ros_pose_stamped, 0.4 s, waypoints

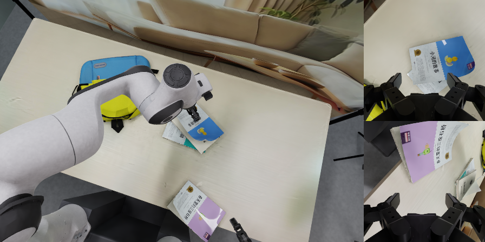R 195 -431 109, 47 43 -78, 54 56 63, 85. L 581 -133 186, 10 -10 -99, -71 -70 0, 85. Camera 324 -178 1003, 23 7 -97, 28 -96 0
right_pose: {position: {x: 0.1946, y: -0.4306, z: 0.1089}, orientation: {x: 0.359, y: 0.871, z: 0.304, w: 0.142}}
right_gripper: {position: 0.0847}
left_pose: {position: {x: 0.5811, y: -0.1326, z: 0.1857}, orientation: {x: 0.919, y: -0.387, z: 0.066, w: 0.027}}
left_gripper: {position: 0.0850}

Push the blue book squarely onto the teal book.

right_pose: {position: {x: 0.1472, y: -0.4462, z: 0.0820}, orientation: {x: 0.371, y: 0.778, z: 0.458, w: 0.219}}
left_pose: {position: {x: 0.6488, y: -0.2140, z: 0.1346}, orientation: {x: 0.953, y: -0.291, z: 0.082, w: 0.026}}
